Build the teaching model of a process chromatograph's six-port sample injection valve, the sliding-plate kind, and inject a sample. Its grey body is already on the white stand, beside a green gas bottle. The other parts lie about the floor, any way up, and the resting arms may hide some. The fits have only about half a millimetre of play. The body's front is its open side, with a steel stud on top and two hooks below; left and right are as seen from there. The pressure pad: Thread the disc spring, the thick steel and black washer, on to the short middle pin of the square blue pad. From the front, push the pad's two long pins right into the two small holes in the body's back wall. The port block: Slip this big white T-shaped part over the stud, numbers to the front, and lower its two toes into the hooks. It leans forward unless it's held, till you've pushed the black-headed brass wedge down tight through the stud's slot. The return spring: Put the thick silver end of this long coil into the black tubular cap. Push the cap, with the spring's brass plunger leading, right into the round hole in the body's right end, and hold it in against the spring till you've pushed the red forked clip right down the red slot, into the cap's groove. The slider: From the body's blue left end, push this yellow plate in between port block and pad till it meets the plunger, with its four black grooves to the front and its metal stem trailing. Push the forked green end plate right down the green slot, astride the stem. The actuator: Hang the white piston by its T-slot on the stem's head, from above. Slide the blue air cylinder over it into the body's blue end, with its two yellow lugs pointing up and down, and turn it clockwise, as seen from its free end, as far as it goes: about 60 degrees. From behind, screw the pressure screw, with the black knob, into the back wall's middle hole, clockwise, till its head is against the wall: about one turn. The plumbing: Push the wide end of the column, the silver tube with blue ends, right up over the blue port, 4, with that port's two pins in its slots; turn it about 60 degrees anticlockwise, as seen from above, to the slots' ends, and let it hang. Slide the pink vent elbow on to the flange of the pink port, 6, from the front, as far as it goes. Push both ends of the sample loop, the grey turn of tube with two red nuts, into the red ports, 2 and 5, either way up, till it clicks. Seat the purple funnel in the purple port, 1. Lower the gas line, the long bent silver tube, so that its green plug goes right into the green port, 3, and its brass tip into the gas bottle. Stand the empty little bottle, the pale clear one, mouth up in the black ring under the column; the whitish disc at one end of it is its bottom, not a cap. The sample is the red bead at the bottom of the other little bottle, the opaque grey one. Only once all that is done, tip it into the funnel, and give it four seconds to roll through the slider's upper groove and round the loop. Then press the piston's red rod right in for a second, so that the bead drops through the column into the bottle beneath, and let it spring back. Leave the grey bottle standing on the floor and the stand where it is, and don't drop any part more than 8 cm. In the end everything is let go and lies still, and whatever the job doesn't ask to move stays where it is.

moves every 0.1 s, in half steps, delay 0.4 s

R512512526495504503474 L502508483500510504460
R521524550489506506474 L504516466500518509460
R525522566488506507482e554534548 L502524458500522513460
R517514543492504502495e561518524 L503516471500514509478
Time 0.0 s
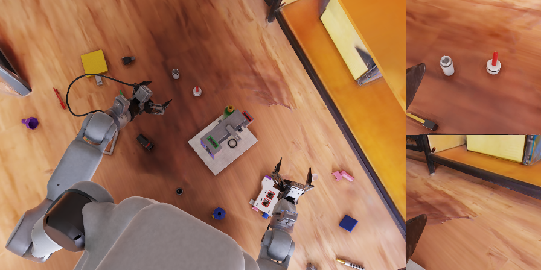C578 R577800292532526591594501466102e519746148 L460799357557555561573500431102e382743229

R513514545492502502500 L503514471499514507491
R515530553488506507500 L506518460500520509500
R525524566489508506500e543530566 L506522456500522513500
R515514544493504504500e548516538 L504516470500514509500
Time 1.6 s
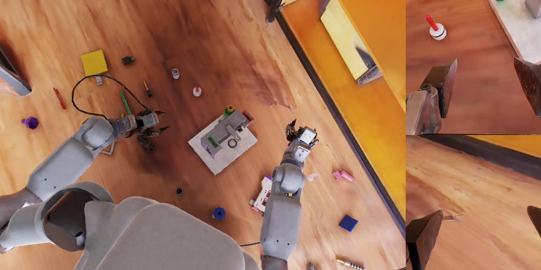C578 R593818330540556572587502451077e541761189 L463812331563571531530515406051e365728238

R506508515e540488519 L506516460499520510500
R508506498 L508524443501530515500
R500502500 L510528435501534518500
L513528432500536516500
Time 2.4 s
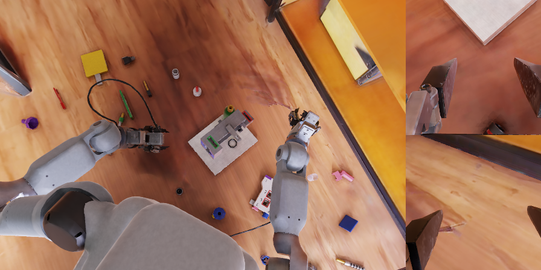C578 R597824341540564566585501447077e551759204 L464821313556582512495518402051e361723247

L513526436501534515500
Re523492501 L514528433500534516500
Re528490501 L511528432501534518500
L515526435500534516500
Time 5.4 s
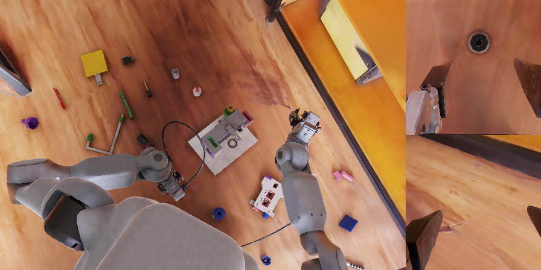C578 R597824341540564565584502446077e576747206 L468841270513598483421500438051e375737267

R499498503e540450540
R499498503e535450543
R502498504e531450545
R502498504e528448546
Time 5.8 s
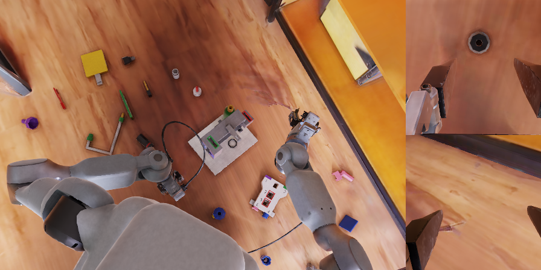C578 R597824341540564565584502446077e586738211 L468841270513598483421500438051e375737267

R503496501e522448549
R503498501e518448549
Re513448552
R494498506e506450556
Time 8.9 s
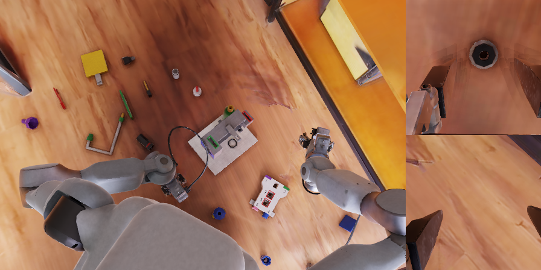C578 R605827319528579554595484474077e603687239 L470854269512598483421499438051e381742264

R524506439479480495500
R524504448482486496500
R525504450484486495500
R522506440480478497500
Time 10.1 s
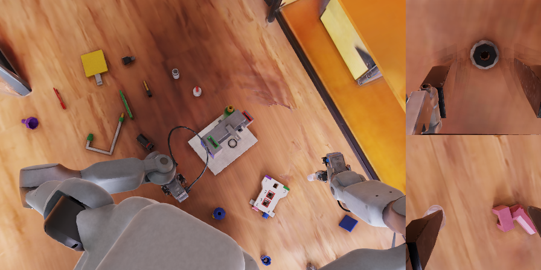C578 R617832286518595527595476520077e605674237 L471854269513598483421500438051e381742264

R526504443479480495500
R524504448482486496500
R524504453484484495500
R527506442479478495500
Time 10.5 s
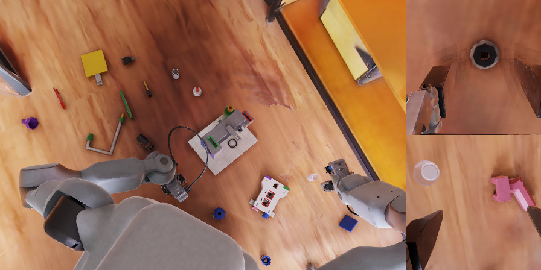C578 R621833276518597517591477536077e604672239 L471854269513598483421500438051e381742264

R523506451482484496500
R523506451482486496500
R524506439479480495500
R522506449484484495500e503508494
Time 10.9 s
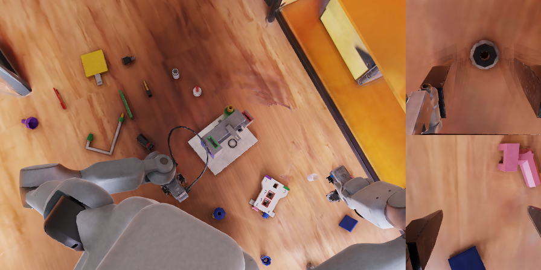C578 R625834265518598506584481550077e603672242 L471854269513598483421500438051e381742264

R521506450482484496500e506510490
R519506451482484496500
R520506453484486495500
R513504470490492499500
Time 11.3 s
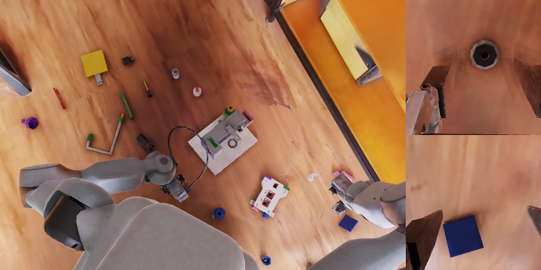C578 R629835254521598496577486563077e601672245 L471854269513598483421500438051e381742264

R512502475492494498500e509506484
R512502475492492498500e513508482
R506506474493494499500
R506504481493494499500
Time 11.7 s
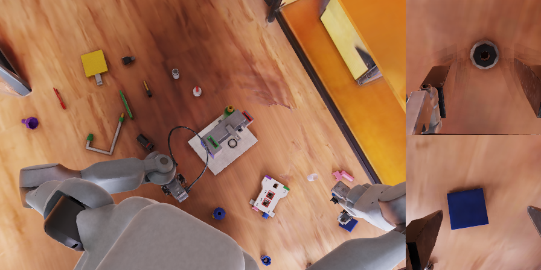C578 R633836245524596487569492572077e601674245 L471854269513598483421500438051e381742264

R508502482493494499500
R508502486495494498500e508506486
R508502485495496498500e512506480
R503502485496498500500
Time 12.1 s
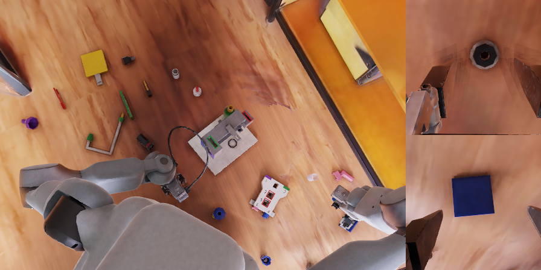C578 R635837241526595483566495575077e602676243 L471854269513598483421500438051e381742264

R503502489497496499500
R505502493
R503502496
hold
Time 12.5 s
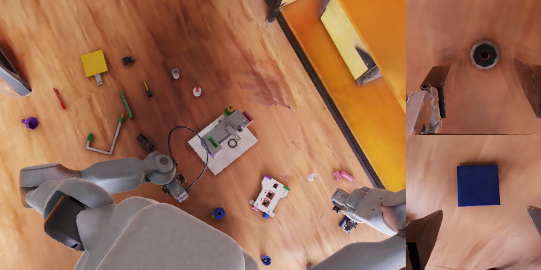C578 R636837238527594480563498578077e603677242 L471854269513598483421500438051e381742264

hold
hold
R504528498500502500500 L502508499501498502500
R505550497498504501500 L503514496503498505500
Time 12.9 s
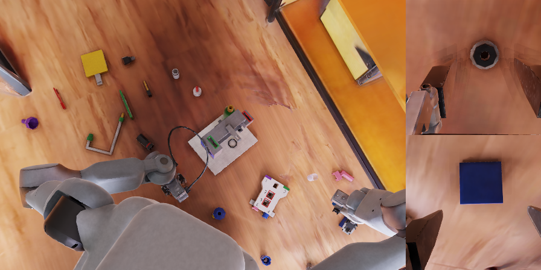C578 R636837236528594480562499579077e603678242 L471854269513598483421500438051e381742264

R500546496 L503514496
R502536499500502500500 L502510495
R504532498 L499508498501500502500
R503530496 L502506499
R501520497 L502504499501498502500
R501516497
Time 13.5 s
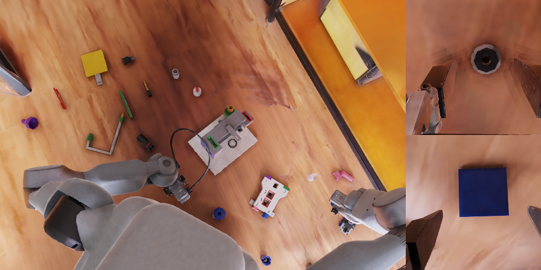C578 R637845236527594478563500578077e602685242 L471856268511598485422499438051e383744264

R502516499
R502516499 L499502498
R499516498
R497510499
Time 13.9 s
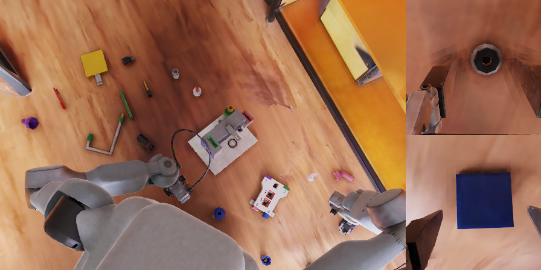C578 R638850235528594478563499578077e601690242 L471857268510598485422499437051e383744263

R499510498 L500502500
R503512501 L500504500
R500510500501502502460 L500504500500500500460
R498504501501502502460 L500502500500500500460
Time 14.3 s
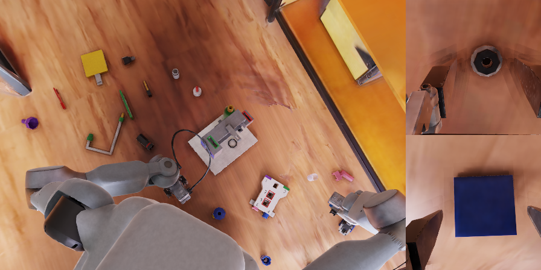C578 R639853234528594478563500578077e601693242 L471857268510598485422499437051e384745263

R496500502501502502460 L500500500500502500461
R497500499500502500460 L499500498500502500473
R497500499500502500460 L500500500500500500473
R498500501500500500460 L500500500500500500473
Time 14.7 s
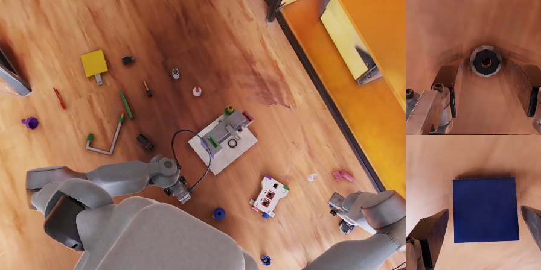C578 R639854234527594478563500577060e600695241 L471858268510598485423498437034e384745263

hold
hold
hold
hold
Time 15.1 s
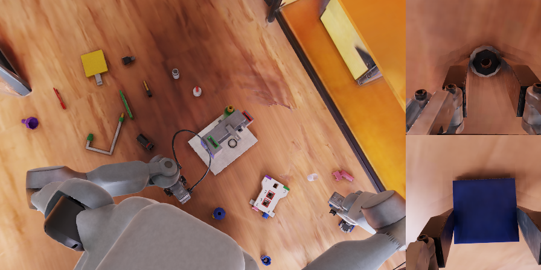C578 R639854234527594478564499577054e600694241 L471858268510598485422499437028e384745263

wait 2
R500488500 L500488500
R500476500 L498476501
R497438506502496499490 L505436504495498496490
R490406510506492499490 L511402508492494493490
R468408529512480498490 L529398520484490484490
R450424538516470496490 L540408524476486477490
R436434537517468498490e511426478 L533416536476484477490
R440436537517470498490e512434471 L535418535476484477490
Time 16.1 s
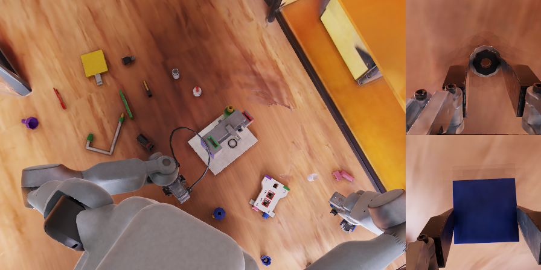C578 R638846236528594480561498579054e602687241 L471850268511598483423497436028e381742265

R442442536520472498490 L534418534476484477490
R443444538520468498490 L532418533476482477490
R446448530518470499490 L530422534477482478490
R448450530520470498490 L528424535475484479490e492486515
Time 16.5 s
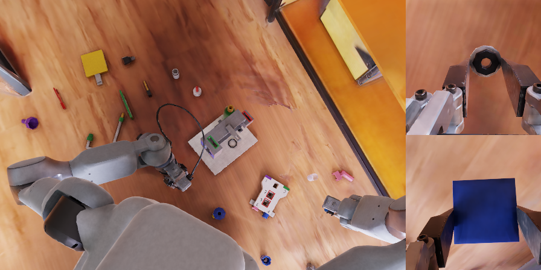C578 R630830245534594499542486589054e604669239 L479831272528590468429497430028e376737267

R451452531520470498490e508472473 L530422534474484478490e493486520
R452454529520470498490e507476471 L530424538477484478490
R454452532521472497490 L532422533474484478490
R453454530520472498490 L532420533474484478490
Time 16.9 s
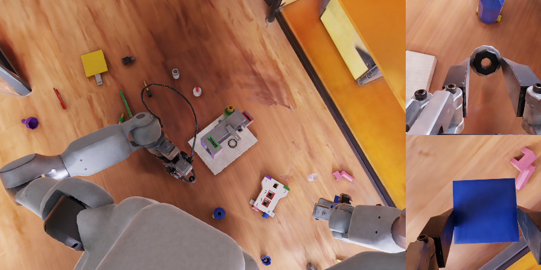C578 R619819254534592521520471594054e604660236 L486813277547576456437494422028e374735268

R456460524518474499490 L530430534477484478490e499494514
R463466520515476499490 L531436531480486479490e499490519
R474476514511482499490e506494478 L520458523484490488490
R475474516512482498490e509496475 L527458524484490488490
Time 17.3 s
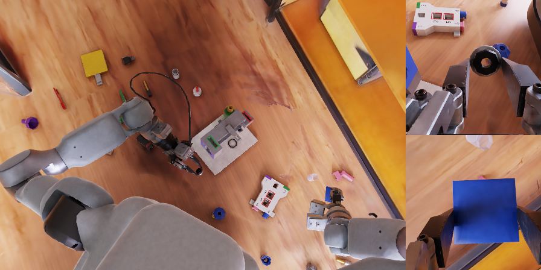C578 R609809262528586543497456590054e605655232 L493796282564557448445487418028e374734269

R470470521515480499490 L538450532480488484490
R473476517513482500490 L533456532482490485490e514506517
R475476516513482500490 L534462534485490485490e514504522
R470472521515478499490e507500480 L539462538482488485490
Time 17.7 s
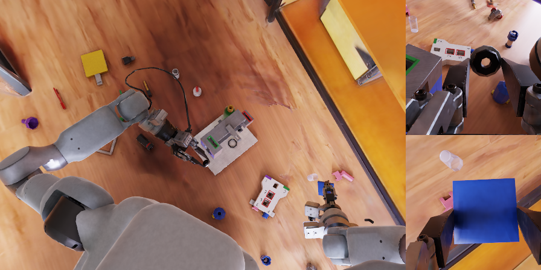C578 R601802268520580556481447582054e605653231 L499784287575540448451482415028e374734271

R475476516513480500490e509500475 L539464534482490485490
R478476519513482500490 L539464534482490485490
R473474522515480499490 L543458538480488484490e527516512
R477476520512482498490 L539462534482490485490e521510514
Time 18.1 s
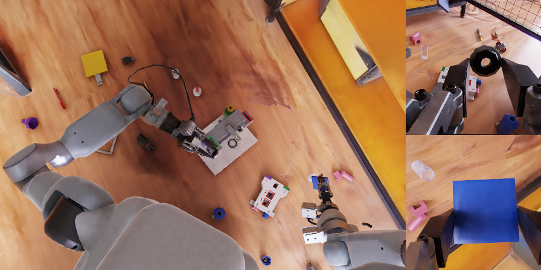C578 R594796272510573567469438572054e606653229 L507775294583524450455476414028e378737273

R476478515512480498490e508502477 L538466532483490486490
R472476520514478497490e511504469 L547458531480488484490
R483478519512484498490 L544460531482490485490
R472474524515478499490 L522478520492494493490
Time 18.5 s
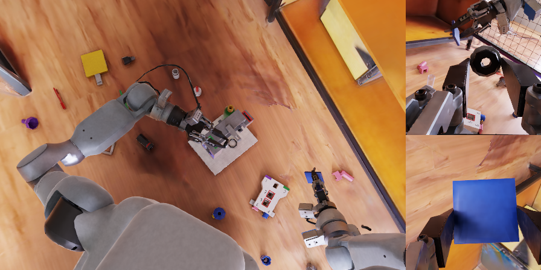C578 R588791277500565576459431560054e607653226 L515766300588508454458469415028e385742274

R464470526520470498490e507508483 L506494511
R462470526521468497490e510510476 L499498503e491490512
R467470527521470497490 Le489488513
R461470528519470497490
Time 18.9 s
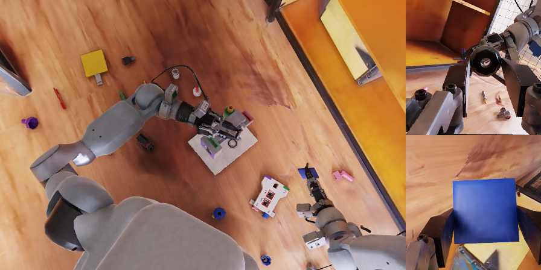C578 R581786281488558581450426545054e608653223 L523759306591494460460463416028e391746275

R461470528519468497490e506508485 L502496499
R458470527520468496490e511512474 L501494502
R471472530520472496490 L501494502
R465474528519468497490
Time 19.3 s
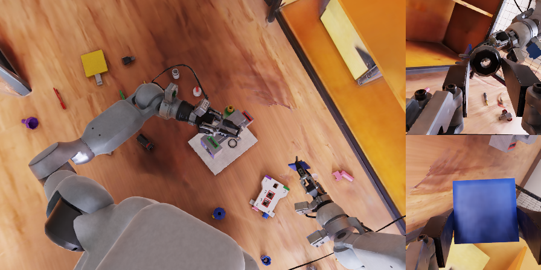C578 R572779286469546583441422520054e609655221 L523759306592494461461462416028e390745276

R462476526518466495490e503512501
R461478524518466495490e504514491 Le492490511
R467476527518470495490 Le491490512
R465476524518468495490
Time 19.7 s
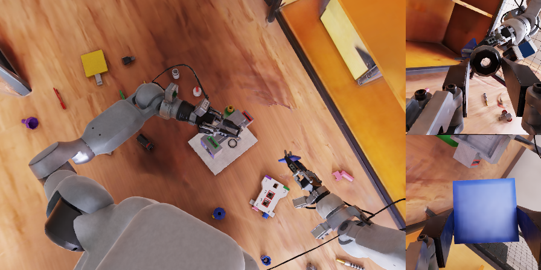C578 R562772291450535579437422494054e610656221 L524759307592494461461463416028e390745276

R460478522517466493490e496510518
R462482523517468493490e497512515
R467480527519470494490
R463484520519466492490
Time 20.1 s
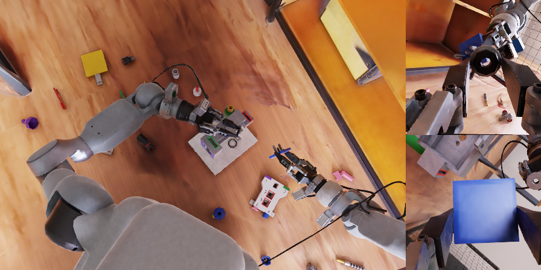C578 R553767295432528568439427469054e609658223 L524759307592493461461463416028e389744278

R465488519516468491490
R481494515509482495490e499508507
R483496511508484493490e502510499 Le494492510
R483496511510482493490 Le494490510
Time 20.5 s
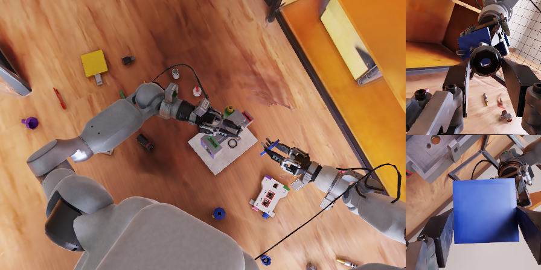C578 R544763298418523552447435446054e608660228 L524759307592493461461463416028e389743278

R479492516511480494490
R489496508505488497490
R492500507505492497490e504512495
R491500505505490497490e505514493
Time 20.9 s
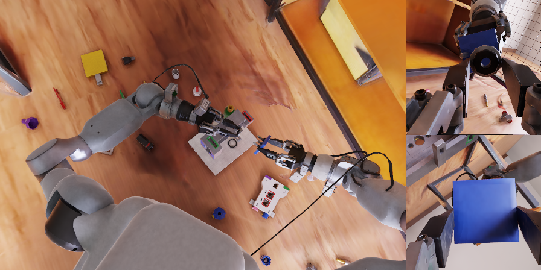C578 R538762300411524539454442433054e606661233 L524759307592493461461463416028e388743278

R491496512505490497490
R489496508507488496490
R488496507507488496490
R492498507505492497490e503510496
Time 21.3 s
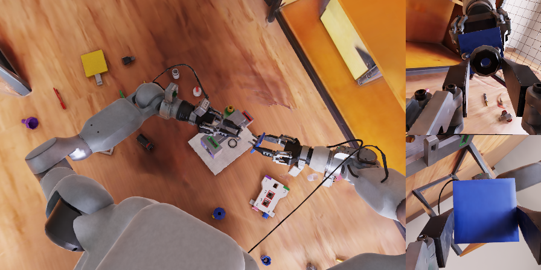C578 R535761301408525531460446425054e605662236 L524759307592493461461463416028e388742279

R497498506e508510489
R502498508 Le497494506
R504500503 Le497494506
R505502502
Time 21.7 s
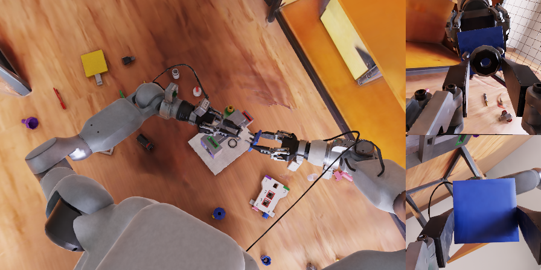C578 R532761302406526524466451420054e604663238 L524759307592493461461463416028e388742279

R504502503
R504502503
R504502503
R504502503
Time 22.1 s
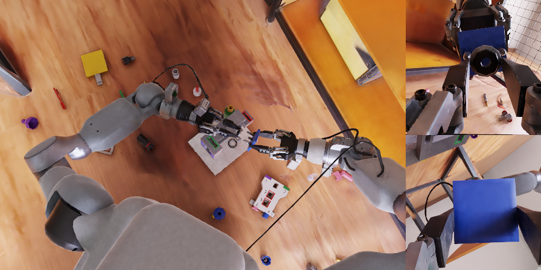C578 R532760302406526523466451419054e605664237 L524759307592493461461463416028e388742280

R504500503
R504500503
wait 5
R501500502495500503490 L502500499514502492490
R500500500489498506490 L504500498528504485490
R499502498488496507490 L506502499530506484490
R497502499489498506490 L507504501530506484490
R497500499489498506490e501516502 L508502502529506482490
R496500497488498507490 L507504501530506484490
R498500501489498508490 L507504501530504484490e513496525
